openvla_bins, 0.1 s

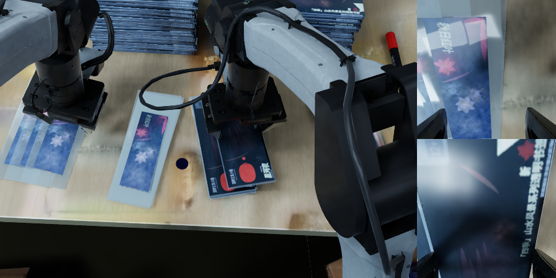R 51 -18 765, -2 49 87, 98 -14 10, 74. L -223 -28 751, -16 46 88, 97 24 5, 61. Camera 714, 5 -46 -89

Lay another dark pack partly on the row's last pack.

139 127 130 129 130 127 179 138 130 127 128 130 127 176
